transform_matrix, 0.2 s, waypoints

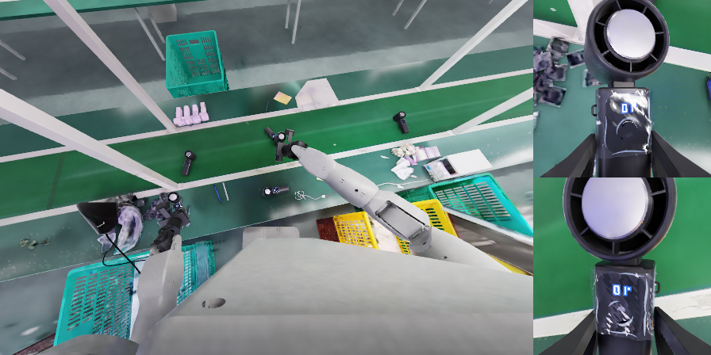R 582 -28 179, 47 27 -84, -2 -95 -31, 40. L 247 478 168, 62 30 -72, 44 -90 0, 40. Base. Camera 162 58 918, 33 -1 -94, 0 -100 1
right matrix: 0.881 -0.018 0.473 0.582 -0.162 -0.950 0.267 -0.028 0.444 -0.312 -0.840 0.179; gripper: 0.040
left matrix: 0.652 0.439 0.618 0.247 0.316 -0.899 0.304 0.478 0.689 -0.003 -0.725 0.168; gripper: 0.040
base: 0.000 0.000 0.000

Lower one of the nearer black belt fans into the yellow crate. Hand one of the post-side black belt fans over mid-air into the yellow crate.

right matrix: 0.881 -0.017 0.472 0.582 -0.162 -0.950 0.268 -0.028 0.444 -0.313 -0.840 0.179; gripper: 0.000
left matrix: 0.654 0.439 0.617 0.246 0.316 -0.899 0.304 0.478 0.688 -0.004 -0.726 0.168; gripper: 0.000
base: 0.001 -0.010 -0.003
